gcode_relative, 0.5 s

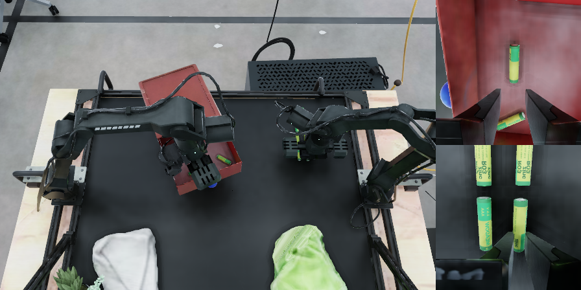R 125 -283 13, 1 1 -100, 0 -100 -1, 9. L 29 54 202, 0 -10 -100, 90 44 -4, 21. Camera -309 -5 1037, 42 1 -91, 1 -100 -1

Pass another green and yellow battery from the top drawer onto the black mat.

T1 G91 G1 X-0.4 Y0.7 Z15.1 A-0.3 B0.2 C0.0 S24.3
T2 G91 G1 X-0.8 Y-0.4 Z-28.5 A2.4 B0.3 C0.4 S21.0
